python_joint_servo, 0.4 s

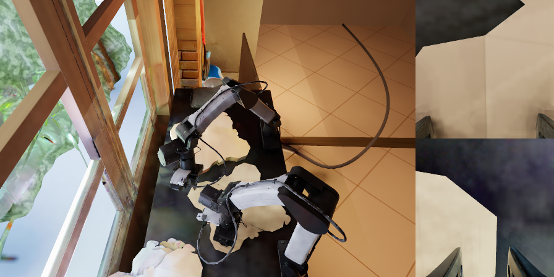R joints 37 132 106 -56 -17 -34, 348 12 39, -8 30 -95, 95 -28 -17, 35. L joints -30 92 44 -43 0 -13, 204 190 15, 0 0 -100, -31 -95 0, 76. Camera 256 606 936, 3 -69 -72, -100 -4 0
right.servo_j([0.645, 2.309, 1.843, -0.982, -0.292, -0.596])
right.gripper.move(0.035)
left.servo_j([-0.532, 1.599, 0.776, -0.751, 0.002, -0.218])
left.gripper.move(0.076)

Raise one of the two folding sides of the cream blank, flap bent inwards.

right.servo_j([0.638, 2.328, 1.793, -0.929, -0.307, -0.591])
left.servo_j([-0.533, 1.616, 0.751, -0.711, 0.003, -0.219])
